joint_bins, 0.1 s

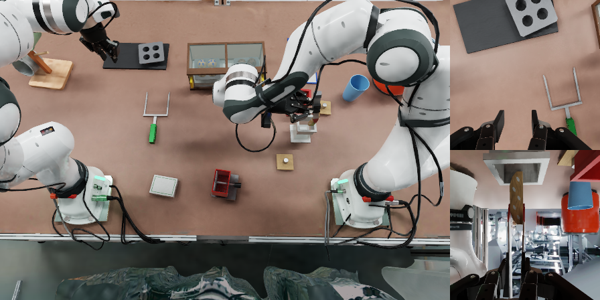R joints 25 32 43 -115 -33 55 -2, 232 -325 233, -3 -99 -16, 100 -3 -2, 27. L joints 34 -22 -49 -141 -19 123 14, 427 416 241, 0 0 -100, -25 -97 0, 41. Camera -234 -27 1034, 36 1 -93, 1 -100 -1

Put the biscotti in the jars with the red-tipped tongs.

131 131 125 128 127 131 129 76 128 128 128 128 128 128 128 115
